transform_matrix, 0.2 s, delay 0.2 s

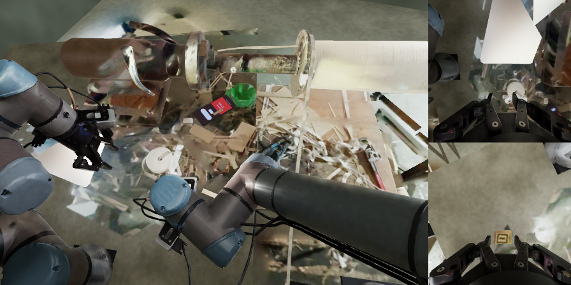R 166 104 33, 0 -1 -100, 42 91 -1, 62. L 292 340 189, 0 -17 -98, 100 -2 0, 51. Camera 56 -22 759, 47 12 -87, 12 -99 -7
right matrix: -0.908 0.420 -0.001 0.166 0.420 0.908 -0.006 0.104 -0.002 -0.006 -1.000 0.033; gripper: 0.062
left matrix: 0.017 1.000 -0.005 0.292 0.984 -0.018 -0.175 0.340 -0.175 -0.002 -0.985 0.189; gripper: 0.051

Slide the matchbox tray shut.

right matrix: -0.908 0.420 0.002 0.187 0.420 0.908 -0.006 0.094 -0.004 -0.004 -1.000 0.084
left matrix: 0.016 1.000 -0.006 0.292 0.985 -0.017 -0.174 0.340 -0.174 -0.003 -0.985 0.189
